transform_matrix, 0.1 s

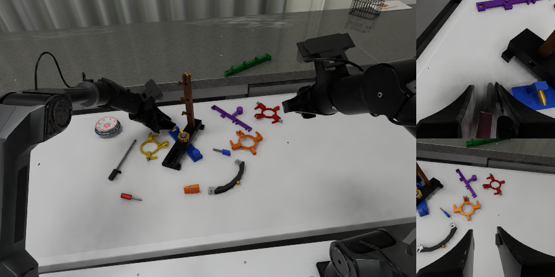R 248 -246 244, 69 10 -71, 17 -98 2, 23. L 500 51 15, 27 -68 -69, -93 -37 1, 24. Camera -172 -31 582, 72 -4 -70, -9 -99 -4
right matrix: 0.700 0.171 0.694 0.248 0.139 -0.985 0.103 -0.246 0.701 0.024 -0.713 0.244; gripper: 0.023
left matrix: 0.260 -0.928 0.268 0.500 -0.636 -0.373 -0.676 0.051 0.727 0.005 -0.687 0.015; gripper: 0.024

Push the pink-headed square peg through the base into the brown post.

right matrix: 0.699 0.172 0.694 0.248 0.140 -0.985 0.103 -0.246 0.701 0.025 -0.713 0.244
left matrix: 0.253 -0.931 0.264 0.500 -0.640 -0.366 -0.676 0.052 0.726 0.003 -0.688 0.016; gripper: 0.000
